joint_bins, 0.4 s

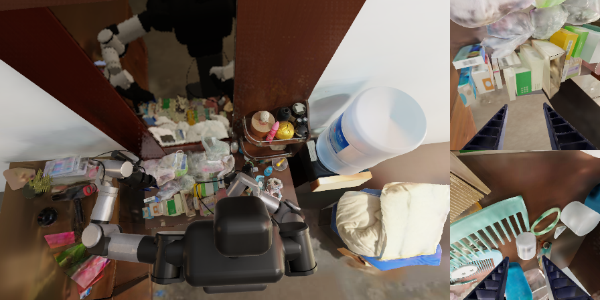R joints -29 -15 46 -106 10 108 -132, 360 -152 51, 40 -30 -87, 92 11 38, 41. L joints -16 77 -5 -94 94 98 69, 274 382 172, -12 -28 -95, 17 -95 26, 46. Camera 73 16 1331, 32 -1 -95, -6 -100 -1

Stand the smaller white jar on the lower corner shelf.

129 138 125 138 139 130 110 103 128 128 128 128 128 128 128 110
